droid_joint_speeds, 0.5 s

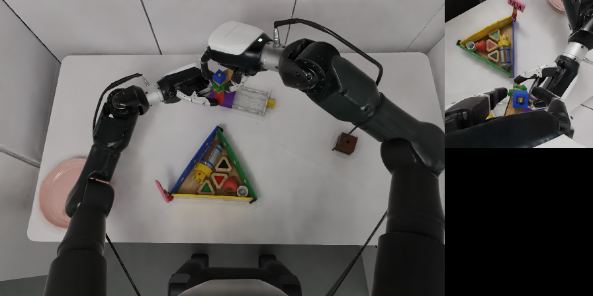R joints -68 -32 46 3 -5 13 40, 491 14 271, -18 25 -95, 56 82 11, 36, tips -12 124 171, -9 182 169, -14 119 104, -35 126 109, -55 129 107. L joints -47 22 -26 38 -26 2 -50, 499 15 184, -59 -80 -8, 81 -59 -1, 14, tips 2 132 172, 0 169 169, 10 120 106, 31 124 110, 49 127 105. Camera 150 -7 849, 32 2 -95, -2 -100 -3

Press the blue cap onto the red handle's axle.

[-0.05, -0.01, -0.02, 0.03, 0.03, -0.03, 0.05, 0.56, 0.000, 0.000, 0.000, 0.000, 0.000, 0.000, 0.000, 0.000, 0.000, 0.000, 0.000, 0.000, 0.000, 0.000, 0.000, -0.01, 0.00, 0.00, -0.02, 0.00, 0.01, 0.01, 1.00, 0.000, 0.000, 0.000, 0.000, 0.000, 0.000, 0.000, 0.000, 0.000, 0.000, 0.000, 0.000, 0.000, 0.000, 0.000]
